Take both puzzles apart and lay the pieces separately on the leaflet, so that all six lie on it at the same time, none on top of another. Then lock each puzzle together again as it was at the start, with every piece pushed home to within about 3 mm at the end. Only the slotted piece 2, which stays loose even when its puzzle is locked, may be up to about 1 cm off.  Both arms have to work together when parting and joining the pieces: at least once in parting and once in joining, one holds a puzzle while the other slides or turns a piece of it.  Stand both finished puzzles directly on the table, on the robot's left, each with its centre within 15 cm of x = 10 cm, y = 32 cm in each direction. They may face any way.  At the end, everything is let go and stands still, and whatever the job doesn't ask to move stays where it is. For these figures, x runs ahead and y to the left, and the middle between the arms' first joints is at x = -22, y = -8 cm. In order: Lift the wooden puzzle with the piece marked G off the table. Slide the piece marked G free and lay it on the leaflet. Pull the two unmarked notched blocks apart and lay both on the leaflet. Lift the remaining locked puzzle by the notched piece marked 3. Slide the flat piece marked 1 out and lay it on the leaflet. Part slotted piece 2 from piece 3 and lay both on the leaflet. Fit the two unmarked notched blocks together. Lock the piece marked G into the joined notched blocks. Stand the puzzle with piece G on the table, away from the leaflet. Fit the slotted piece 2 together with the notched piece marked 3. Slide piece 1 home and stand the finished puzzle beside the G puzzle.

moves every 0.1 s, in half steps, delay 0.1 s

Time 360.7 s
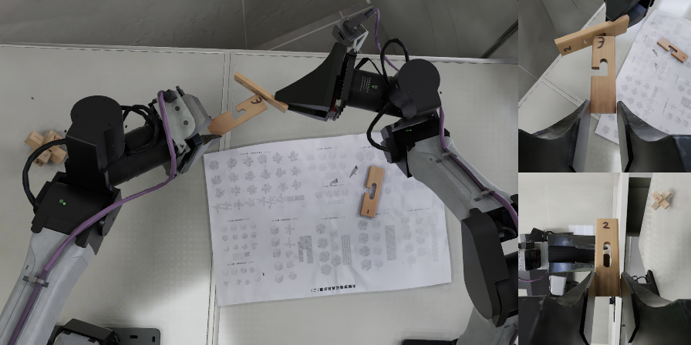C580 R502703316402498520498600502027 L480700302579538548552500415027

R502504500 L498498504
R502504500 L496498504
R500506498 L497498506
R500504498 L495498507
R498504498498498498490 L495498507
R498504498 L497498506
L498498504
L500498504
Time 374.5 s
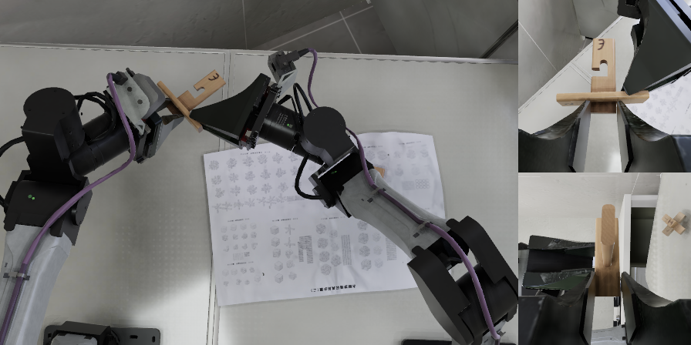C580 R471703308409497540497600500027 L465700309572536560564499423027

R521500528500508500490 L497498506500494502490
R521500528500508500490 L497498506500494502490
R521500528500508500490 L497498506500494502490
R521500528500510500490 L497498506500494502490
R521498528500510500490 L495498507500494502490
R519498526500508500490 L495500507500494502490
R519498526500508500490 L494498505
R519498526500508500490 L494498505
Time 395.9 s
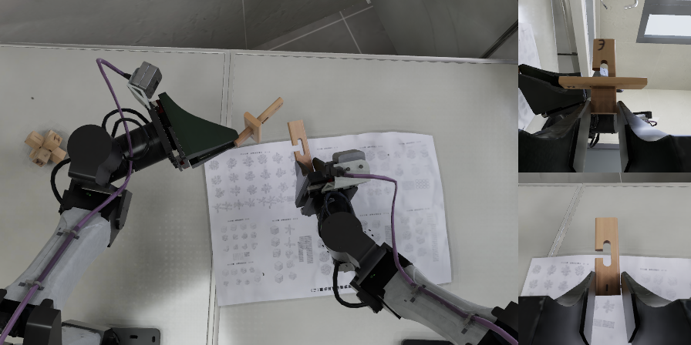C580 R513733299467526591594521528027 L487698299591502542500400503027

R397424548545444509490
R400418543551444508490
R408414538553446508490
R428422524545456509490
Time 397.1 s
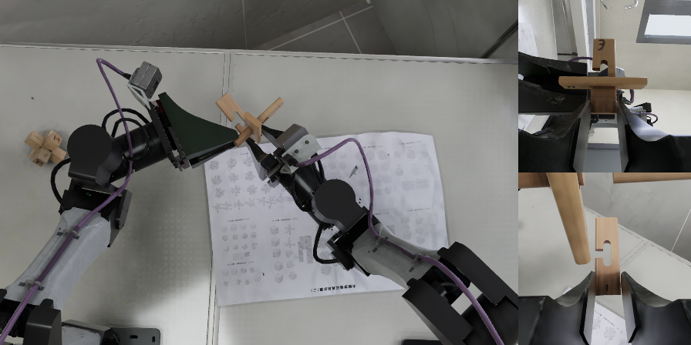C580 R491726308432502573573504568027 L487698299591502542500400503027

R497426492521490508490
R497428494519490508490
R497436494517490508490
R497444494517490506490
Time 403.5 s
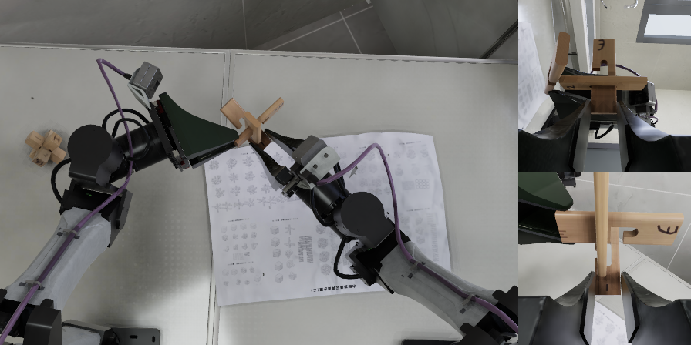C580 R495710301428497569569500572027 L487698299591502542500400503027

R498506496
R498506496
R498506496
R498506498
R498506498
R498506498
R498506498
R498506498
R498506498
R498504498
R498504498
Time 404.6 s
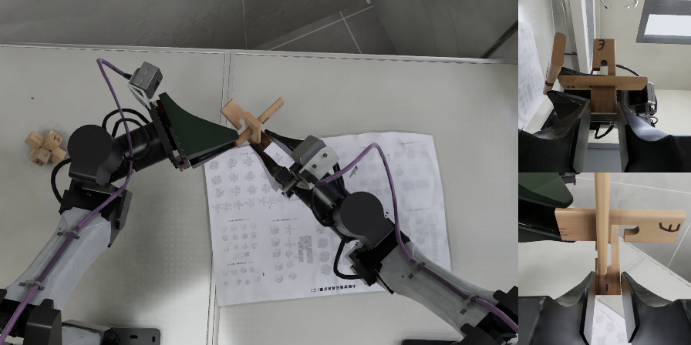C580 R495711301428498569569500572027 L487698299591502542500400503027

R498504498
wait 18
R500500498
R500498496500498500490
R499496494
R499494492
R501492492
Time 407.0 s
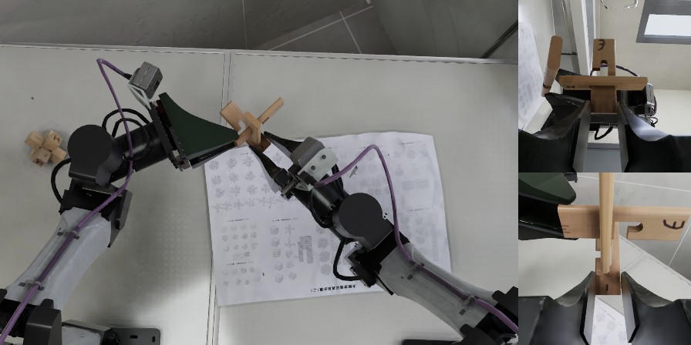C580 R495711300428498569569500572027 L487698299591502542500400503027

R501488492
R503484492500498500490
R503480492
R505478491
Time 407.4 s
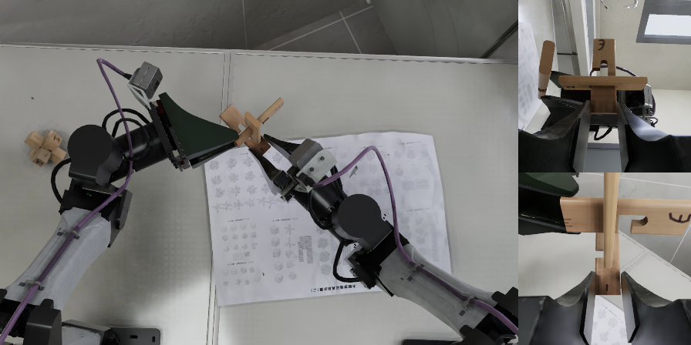C580 R495712300427500569569500573027 L487698299591502542500400503027

R503480494
R501484494
R502484496
R502484496
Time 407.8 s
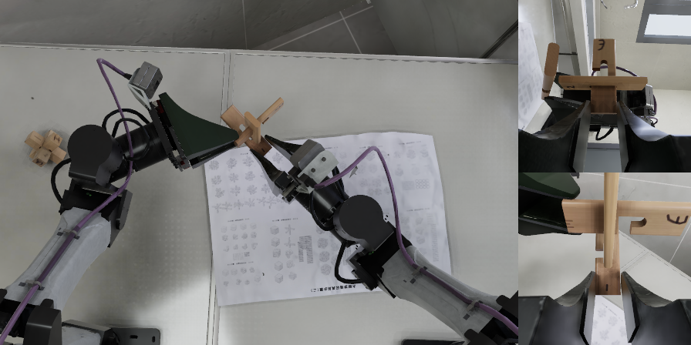C580 R495712299427501569569500573027 L487698299591502542500400503027

R502482496
R502482496
R502482496
R502482496
R502480496
R502480496
R500480496
R500480496
R500480496
R502480496
R502480496
R500482496
R500488498
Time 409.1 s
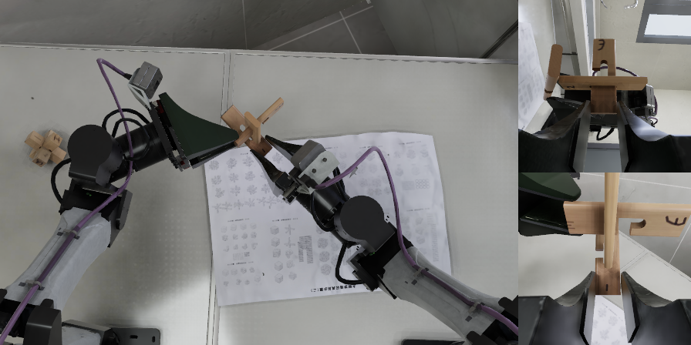C580 R495711299427500569569500573027 L487698299591502542500400503027

R500490498
R500490498
R500490498
R500490498
R500490498
R500490498
R500490498
R500494498
hold
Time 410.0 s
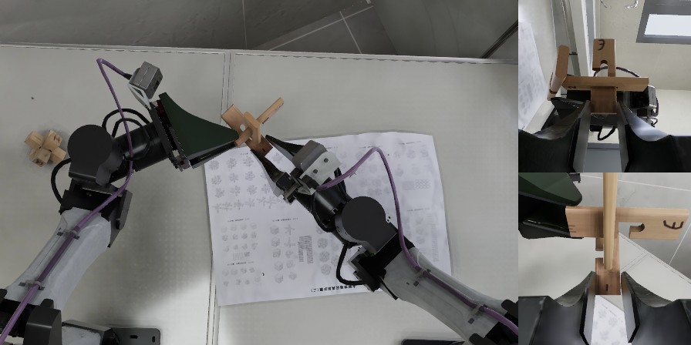C580 R495710299427499569569500573027 L487698299591502542500400503027

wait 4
R498498500
R498502502
R496506502
R496508504
R496510504
R495512507
R497510506
R497510506
R499508506
R499506506
R501506506
R501506508
R501506508
R501506506
R499506506
R499506506
R501506506
R501506508
R501506506
R499506506
R499506506
R501506508
R501506508
R501506506
R499506506
R499506506
R501506506
R501506506
R501506508
R501506506
R499506506
R499506506
R501506506
R501506506
R501506506
R501506506
R501506508
R499506506
R496506504
R496506504
R497508506
R495510507
R491514511502500504490
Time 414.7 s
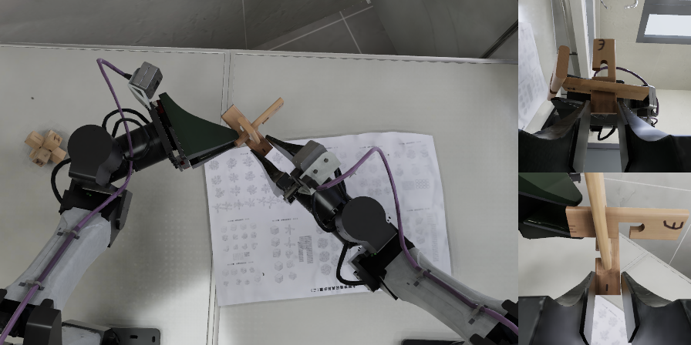C580 R495710299427499569569500573027 L487698299591502542500400503027

R487518513
R489520511
R489516511502500504490
R487510513505500506490
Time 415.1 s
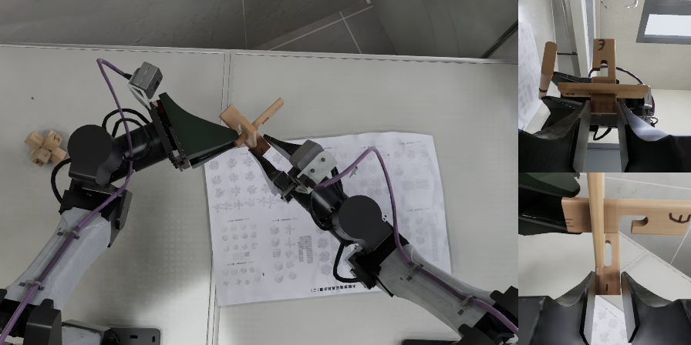C580 R494712300427498569569500573027 L487698299591502542500400503027

R489510513
R491508511
R493498511
R495498509
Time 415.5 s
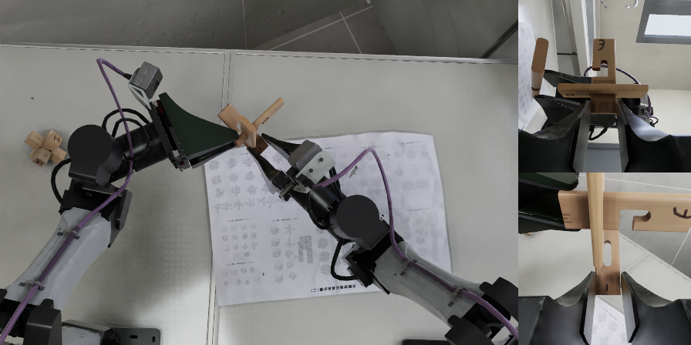C580 R494713300427496569569500573027 L487698299591502542500400503027

R495502509
R495502509
R495504509
R495504509
R493504509
R493504507
R493504509
R495504509
R495504509
R495504509
R493504509
R495502507 L498500502
R494502505 L496500502
R494500501 L496500502
R496496498 L494500505500498500490
R496494496502498502490 L494500505
R495492492 L493500507
R495492492 L493500507
R495492492 L493502507
R495492492 L493500507
R495492492 L493500507
R497492494 L493500507
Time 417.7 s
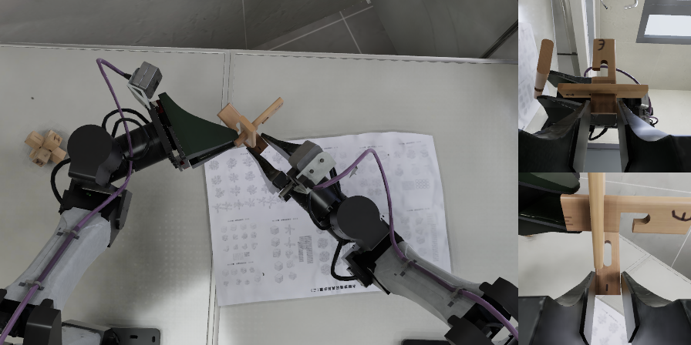C580 R493713300427496568568500573027 L487698299591502542500400503027

R498490496 L493500507
R500490498 L493500507
R500490498 L494500505
R500492498
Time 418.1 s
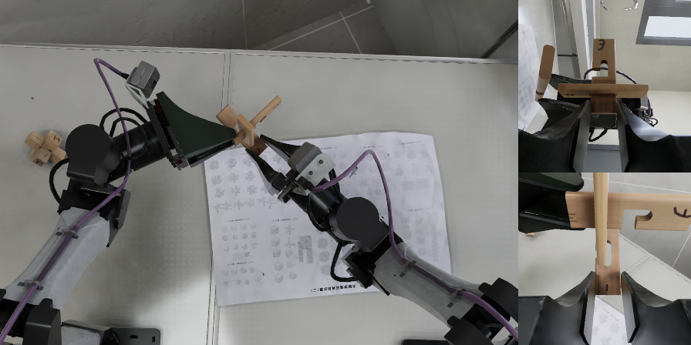C580 R493713300427496568568500573027 L486698300590502543500400503027

R500492498
R500492498
R500492498
R500492498
R500492498
R498494500
hold
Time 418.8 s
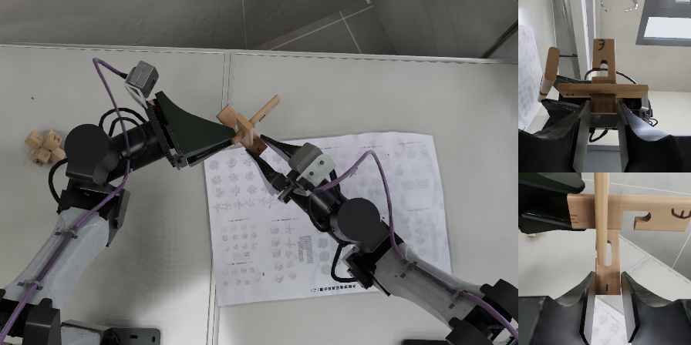C580 R493712299427495568568500573027 L486698300590502543500400503027

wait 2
R500498500
R498496500
R498492498
R498488498502500502490
R500486498
R500488500
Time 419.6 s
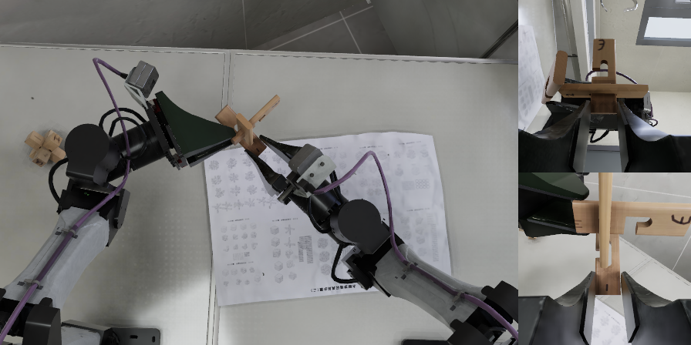C580 R493711299427494568568500574027 L486698300590502543500400504027

R500492500
R500494502
hold
hold
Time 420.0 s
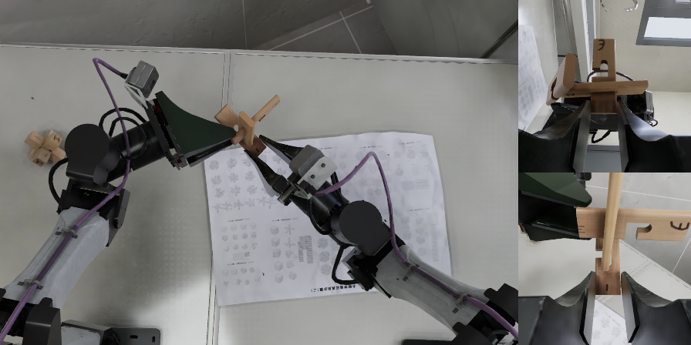C580 R493710299426493567568500574027 L486698300590502543500400504027

hold
hold
hold
hold
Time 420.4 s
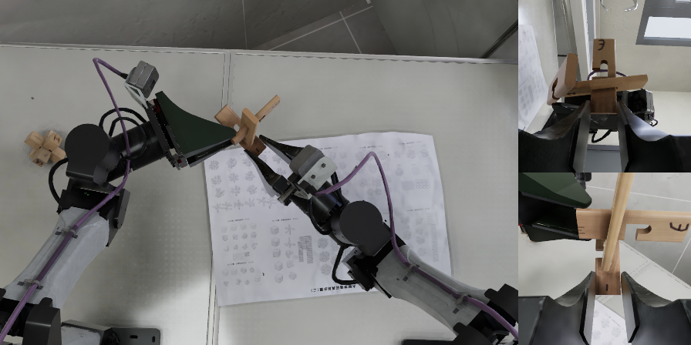C580 R493709299426493567568500574027 L486698300590502543500400503027

hold
hold
hold
hold
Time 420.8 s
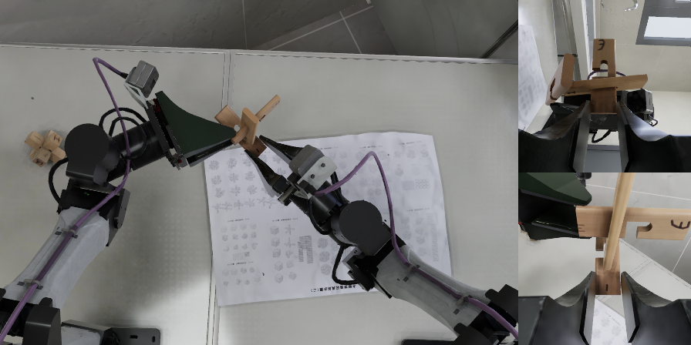C580 R493710298426494567568500574027 L486698300590502543500400503027

hold
R498496502
R498494502
R500496502
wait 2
R500496500 L500500502500498500490
L498502502
R500496500 L496500502
R500494500502500502490 L494502505500496500490
R500494500 L493502507
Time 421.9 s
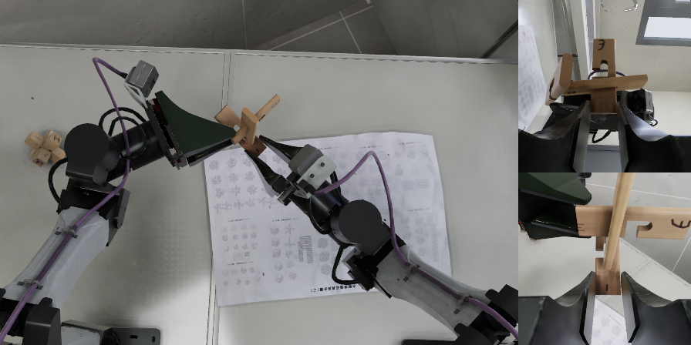C580 R493710299426494567568500574027 L486698300590502543500400503027

R500494500 L493500507
R500494500 L493502507500496500490
R500492500 L492500505
R500492500 L494500503
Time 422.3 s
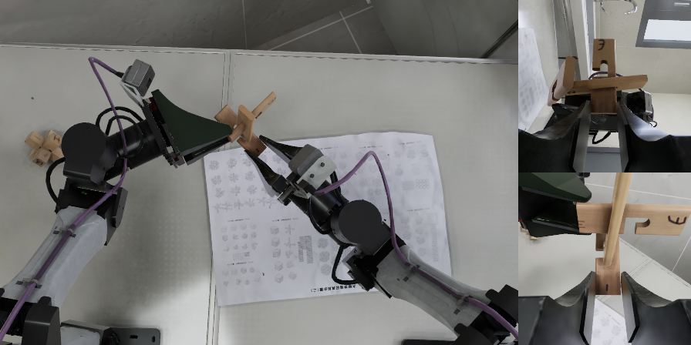C580 R493710299426494567568499574027 L485698301590502545500400503027

R500492500 L496500502
R500494500
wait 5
R500498500
R500500500
R502500500498500500490
R502500502
R504500502498500498490
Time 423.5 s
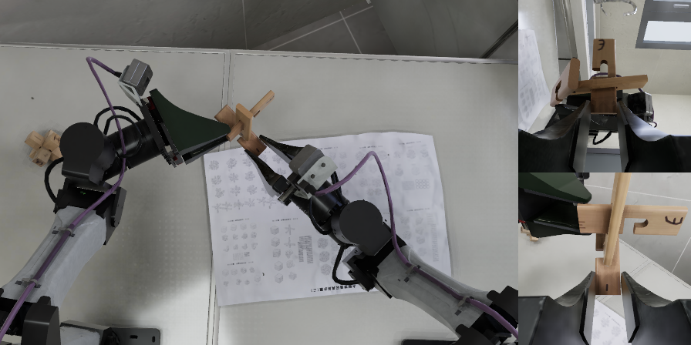C580 R493709298426493567568499574027 L484698301589502545500400503027

R506502503493500495490
R507502505491502493490
R509500505489502489490
R506500503487502487490
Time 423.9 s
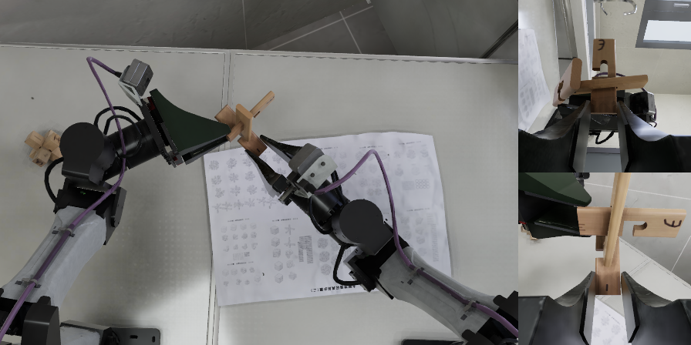C580 R493708298426497567568500574027 L484698301589502545500400503027

R508500503484502486490
R508498503482502484490
R508496503482502484490
R506494503482502482490
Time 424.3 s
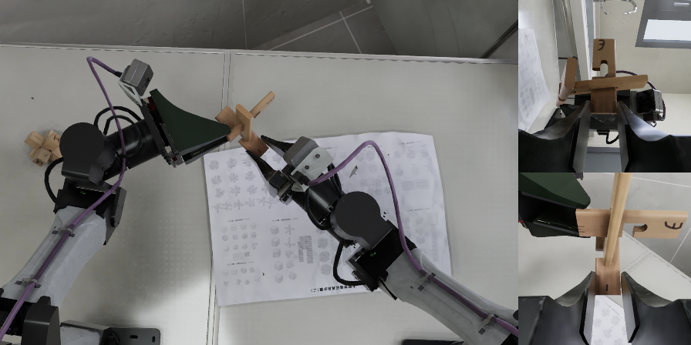C580 R494708298426507567568500574027 L484697301590501544500400503027

R506492503482502482490
R508490503482502482490
R508486503482502484490
R508482503482502484490
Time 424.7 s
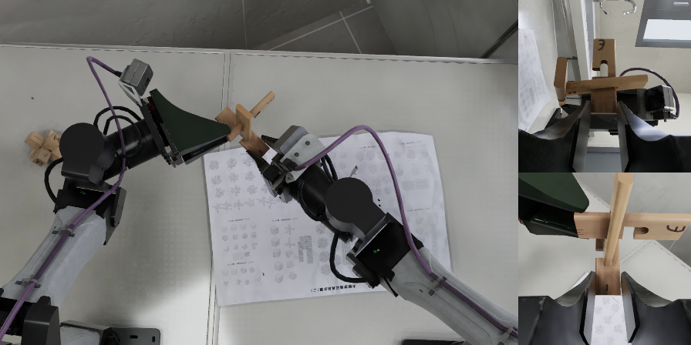C580 R494707298428521566568500574027 L484697301590501544500400503027

R508480503484502486490
R508476503487502487490
R509474505489502491490
R509476505489502491490
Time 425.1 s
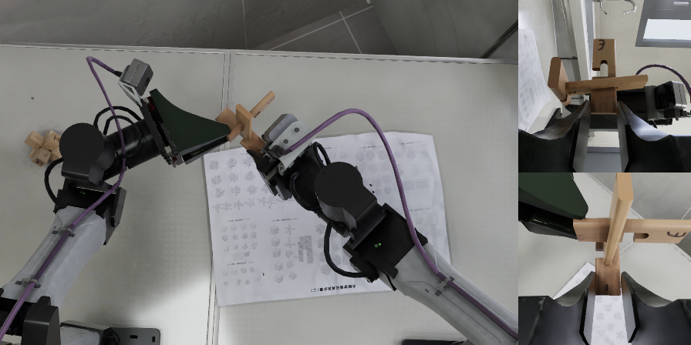C580 R494706298430532564568501574027 L485697301590501544500400502027

R509478505491502493490
R509480507493504495490
R509484507496504496490 L498504502
R507486509 L498504504
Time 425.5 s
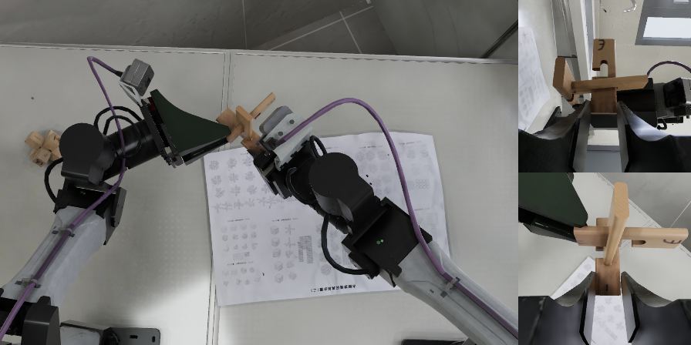C580 R494703298431537562568501574027 L485697300590501543500400502027

R507490507 L498504504
R505494508 L498504504
R507494507 L498504504
R507496507 L498504504
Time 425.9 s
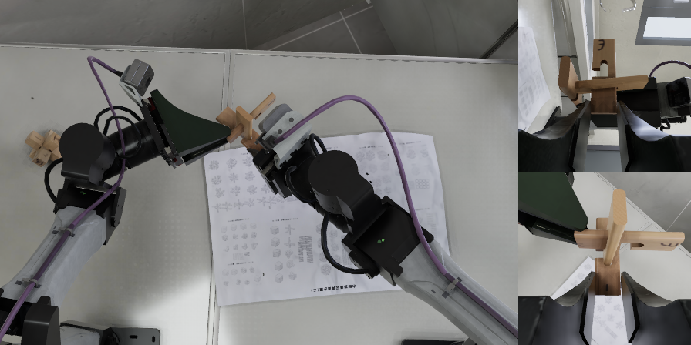C580 R494703298431537562568501574027 L485697300590501543500400503027

R507496507 L498504504
R507498507 L498504504
R507498507 L498502504
R507498507 L498502504
R507498507
R507498505
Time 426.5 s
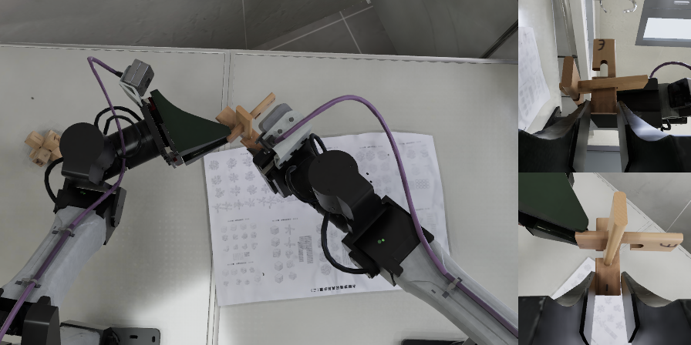C580 R494702298431537562568501574027 L485697300590501544500400503027

R507498505
R507498505
R507498505
R507498507
R507496509
R507496511496502498490
R509496513
R510498517496504498490
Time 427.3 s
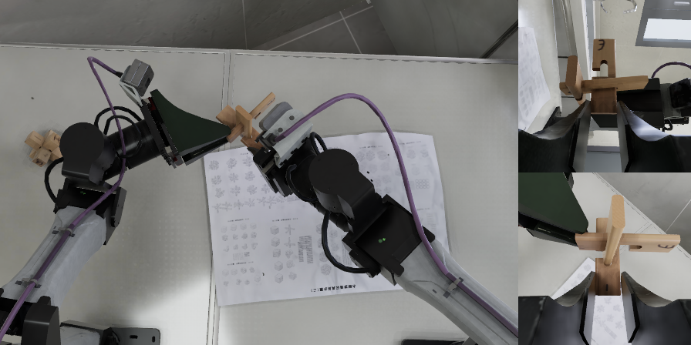C580 R494701299431537562568501574027 L485698300590502544500400504027

R510504517496506496490
R509508513496506496490
R509510513496506496490
R507510511496504496490
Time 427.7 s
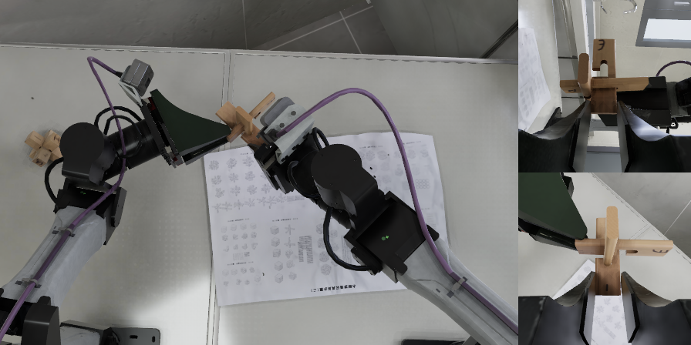C580 R494699299431537562568502574027 L485698301590502544500400503027

R505508511498504496490
R505508511
R503508510
R503508510
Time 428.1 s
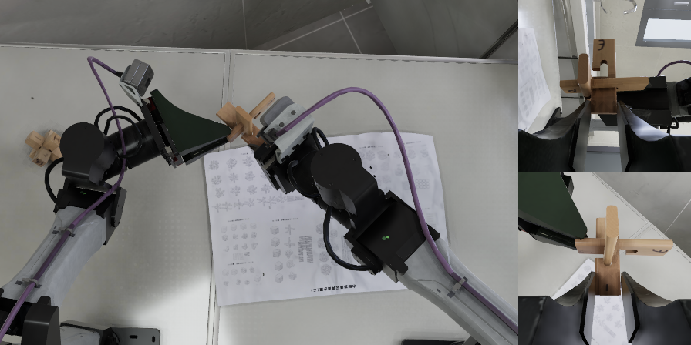C580 R494699299432538562568502574027 L485698301590502544500400503027

R503508512
R503508512
R503508510
R503508512
R503508512
R503508510
R503508510
R503508512
R503508512
R503508512
R503508510
R503508510
R503508510
R503508510
R505508511 L500500500
R508508513
R510508515498506498490 L502500498
R512508517498506498490 L504500498
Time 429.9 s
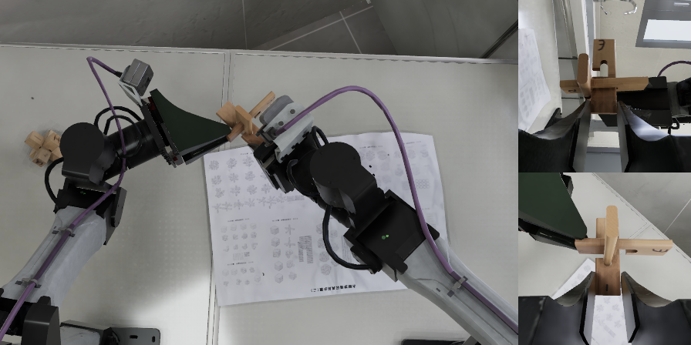C580 R494699299432539562568502574027 L485698301590502545500400503027

R514508517498506498490 L504500496
R514508517500506500490 L504500496
R511508513500506500490 L504500496
R509508511 L504500496
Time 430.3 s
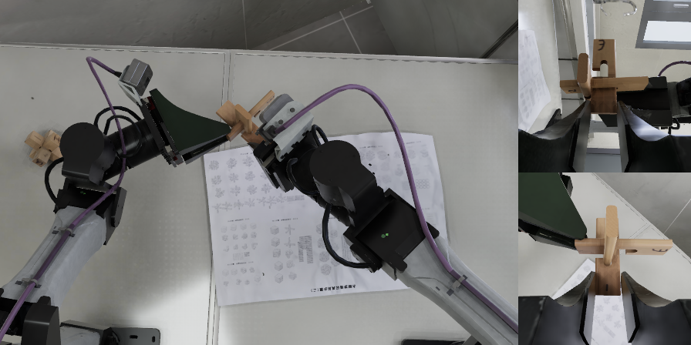C580 R494699299432539562568502574027 L485698301589502545500400503027

R507508509500504500490 L504500496
R505508508 L504500496
R505508508 L504500496
R505508508 L504500496
R505508508 L504500496
R505508508 L504500496
R505508508 L504500496
R505508508 L504500496
R505508506 L504500496
R505508506 L501500494
R505508506 L501500494
R504508504 L501500494
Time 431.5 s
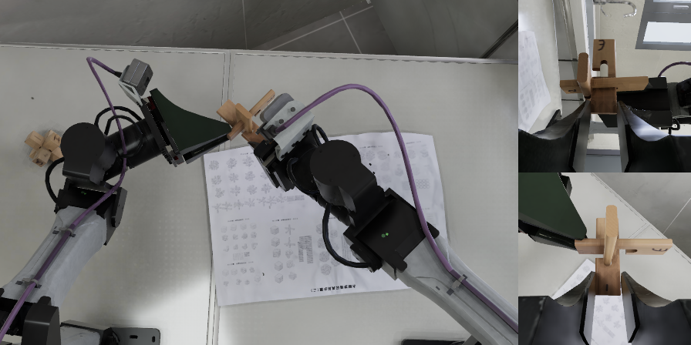C580 R494699300432539562568502573027 L485698301589502546500400503027

R504508504 L501500494
R505508506 L501500494
R504506504 L501500494
R504508504 L501500494
R504508504 L501500494
R504508504 L501500494
R503512506498502498490 L501500494
R503516506 L501500494
R503522506496502496490 L501500494
R501530506495502494490 L501500494
R498528502495500494490 L501500494
R498528500493500495490 L501500494
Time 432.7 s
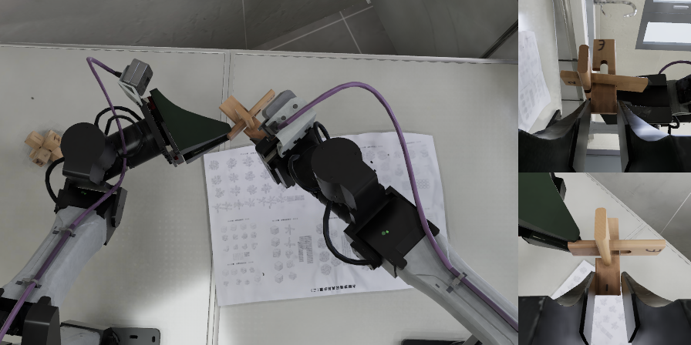C580 R495700301433538564570501572027 L485698301589502546500400504027

R500528500493500495490 L501498494
R502528502493500495490 L502498496
R504526504493500495490 L502496496
R504526502493500495490 L502496496
R502524502494500497490 L502496496
R500520498496498496490 L502496496
R499516494 L502496496
R497516494 L502496496
R497516494 L502496496
R497516494 L502496496
R497516494 L502496496
R497516494 L502496496
R497514494 L502496496
R497514494 L502498496
R499514494 L502498496
R499514494 L502498496
R497514494 L502498496
R499514494 L502496496
R497514494 L502498496
R497514494 L502498496
R499514494 L502498496
R499514494 L502498496
R497514494 L502498496
R497512494 L500498498
R495510492498498498490
R493508493
R493506491 L502496498
R493506491 L502498498
R493506493 L502498498
R495506492 L500498498
R495506492
R495506492
R495506492 L502498498
R495506492 L502498498
R495506494 L502498498
R495506494
R497506494
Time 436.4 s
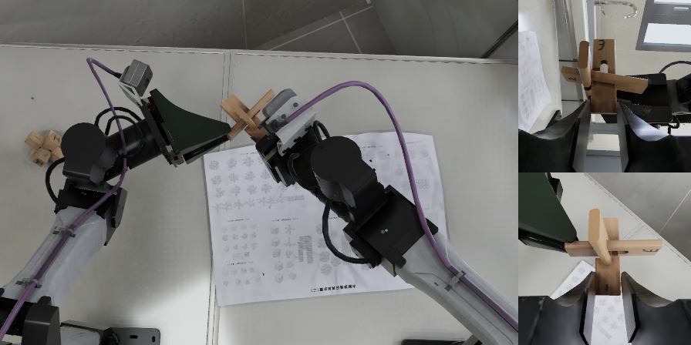C580 R495700302434538564570501571027 L485698301589502546500400504027

R497506494
R495506494
R495506494
R497506494
R497506494
R495506494
R495506494
R495506494498496500490
R495506492
R493506493
R493506491
R493506491
R493506491
R493506491
R493506491
R493506491
R493506491
R495506492
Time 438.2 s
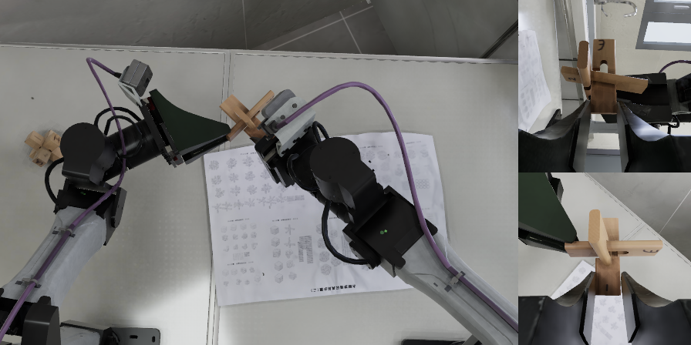C580 R495700301434538564570501572027 L484698301589502545500400504027

R495506492
R497506494
R495506494
R497506494
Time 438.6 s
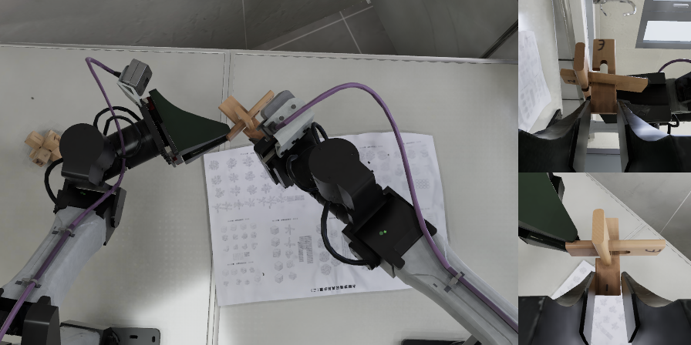C580 R495700301433538564570501572027 L484697301589501545500400502027

R497506494 L498502502
R497506494 L498502504
R497506494 L498502502
R497506494 L498504504
R498506496 L498504504
R498506496 L498504504
R498506496 L498502502
R497504494 L498504504
R497504494 L498504504
R497500494 L498504502
R497498494 L498504504
R497494492500496502490 L498504502
R499488492 L498504504
R499484492502498504490 L498504504
R501480492 L498504504
R501480492 L500504502
R501478492 L500504502
R501478492 L498504504
R501478492 L498504504
R501478492504498504490 L498504504
R501478492504498504490 L498504504
R501478492 L498504504
R501478492 L498504504
R501478492 L500504504
R501478494 L500504504
R502482496 L498504504
R502488500 L498504504
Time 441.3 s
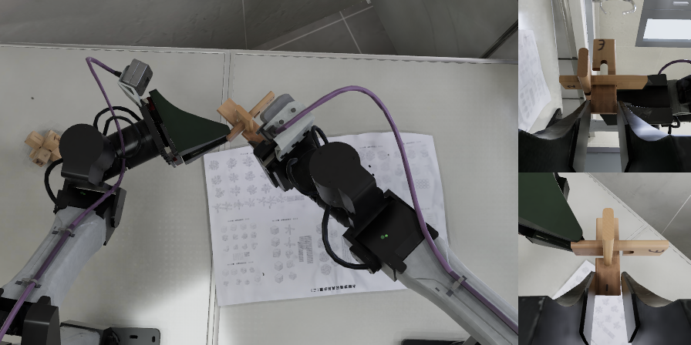C580 R494699300433538564569501572027 L484697301590501544500400502027

R502488502 L499504506
R502488502 L498504504
R502488502 L499504506
R502488502 L499504506
R502488502 L499504506
R502488502 L499504506
R502490502 L499504506
R502490502 L499504506
R502490502 L498504504
R502490504 L498504504
R502490504 L498504504
R503488506500500500490 L498504504
R505488508 L498504502
R505488511498502498490 L498504504
R506488513 L500504502
R503488512494504501490 L500504502
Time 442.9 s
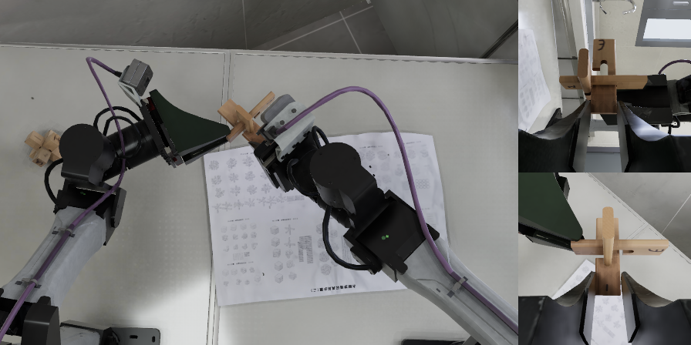C580 R495699299433539563569501572027 L485697300590501544500400502027

R501488512492504503490 L498504504
R501488512496504502490 L498504504
R502488514500502500490 L498504504
R502488516506500495490 L498504504
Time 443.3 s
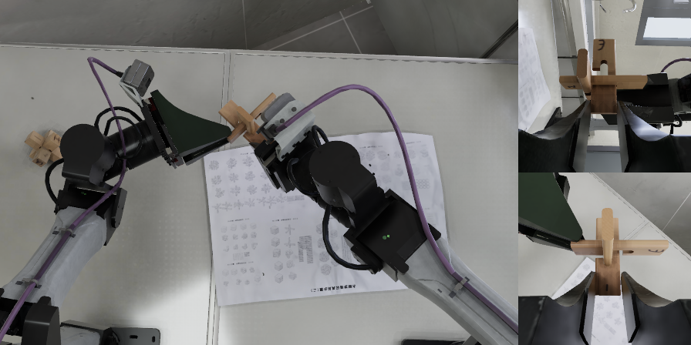C580 R495699299433540563569502572027 L485697300590501544500400502027

R502488518507498493490 L498504504
R500488514504498498490 L498504504
R497488512500500500490 L498504504
R495488511 L498504504
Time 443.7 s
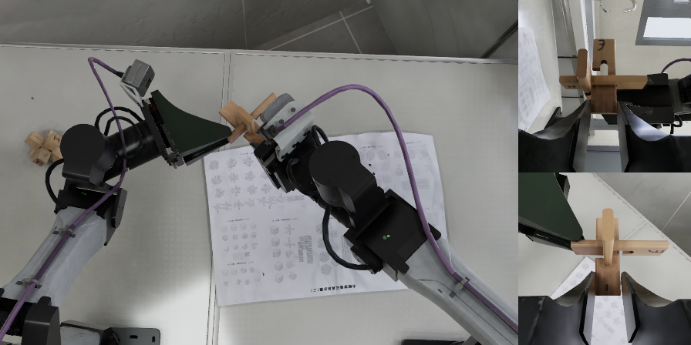C580 R495699299433540563569501572027 L485697300590501544500400502027

R493488509 L498504504
R495488511 L498504504
R495488513 L498504504
R495488513 L498504504
R495488513 L498502504
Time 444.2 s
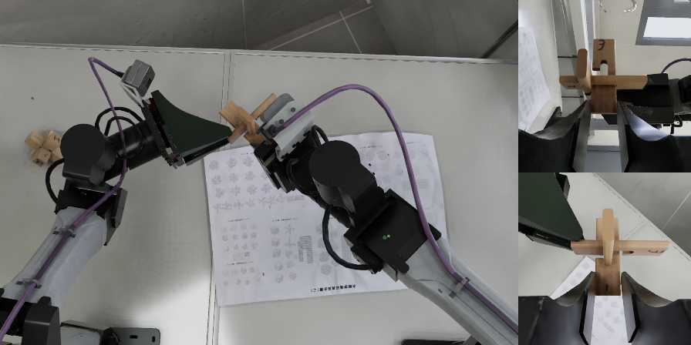C580 R495699299433541563569501572027 L485697300590501543500400502027

R495486513 L498502504
R495486513 L498502504
R496486515 L498502504
R496486515 L498500504
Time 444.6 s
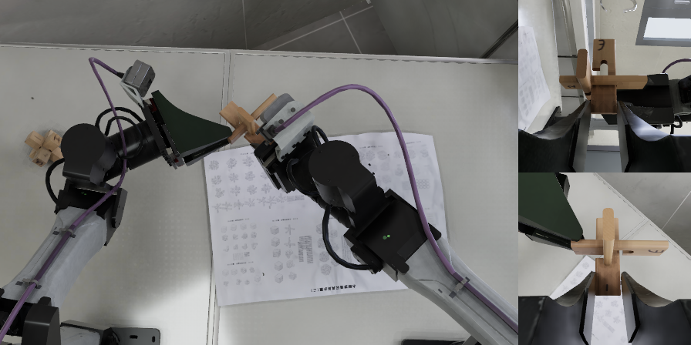C580 R495699299434541563569501572027 L485698300590502544500400503027

R496486515 L498500504
R496486515 L498500504
R496486515 L498500504
R496486515 L498500504
R496486515 L498502504
R493490513 L499504506
R493492511 L498506504
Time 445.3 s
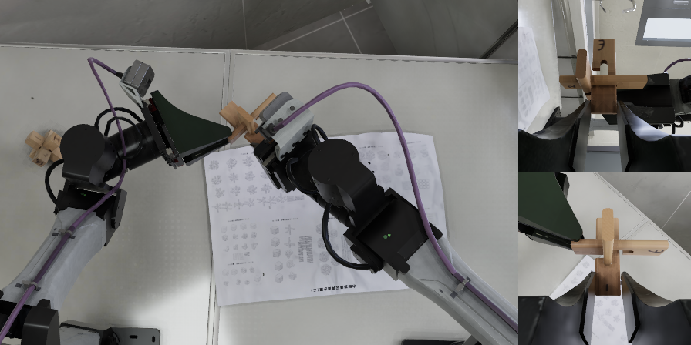C580 R495698299434542562569501572027 L485697300590501544500400503027

R493492511 L498506504
R493492511 L498506504
R493492511 L498506504
R493492511 L498506504
R493492509 L500506504
R495492507 L500506502
